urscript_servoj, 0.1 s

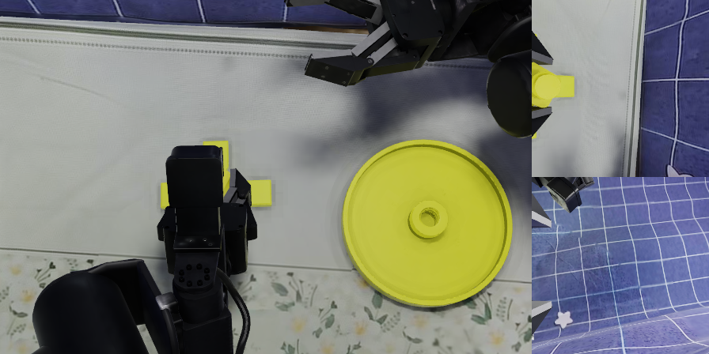R joints -38 -21 46 -57 -53 -11 82, 454 -10 231, -19 96 20, 97 21 -13, 69. L joints 2 32 -44 -124 55 29 65, 348 83 70, 73 0 -69, 1 -100 1, 40. Camera 155 26 840, 25 0 -97, -1 -100 0
servoj([-0.6704, -0.3715, 0.8088, -0.9865, -0.9256, -0.1981, 1.4378]) # right
rq_move(90) # right
servoj([0.0420, 0.5652, -0.7731, -2.1723, 0.9670, 0.5089, 1.1393]) # left
rq_move(160) # left

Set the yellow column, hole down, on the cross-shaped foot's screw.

rq_move(89) # right
servoj([0.0421, 0.5633, -0.7781, -2.1699, 0.9607, 0.5117, 1.1443]) # left
rq_move(100) # left
